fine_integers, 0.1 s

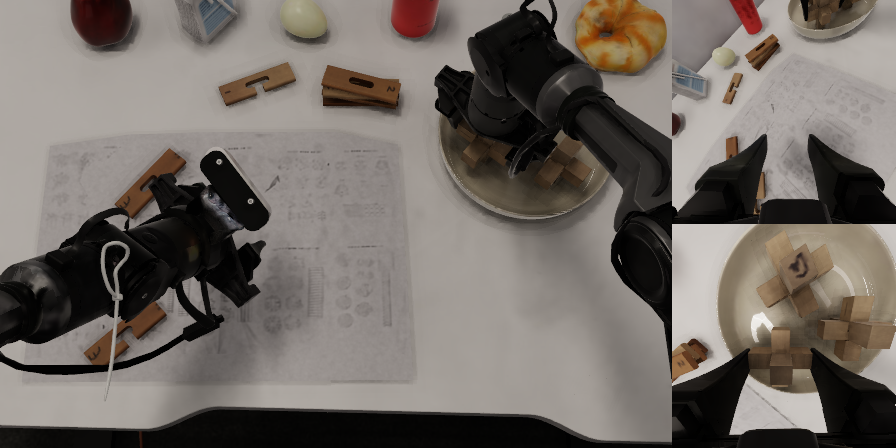R 435 -138 51, 13 -8 -99, -61 -79 -1, 69. L 294 132 92, 50 -31 -81, -74 -64 -20, 49. Camera -1 26 859, 37 0 -93, 4 -100 1
43476,-13807,5079,29297,-9999,2339,6891,29354,13191,9245,26267,-12986,9444,4850

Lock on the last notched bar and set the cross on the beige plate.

43600,-13824,4956,29373,-9947,2496,5634,27681,16587,8425,27076,-12900,7922,4940
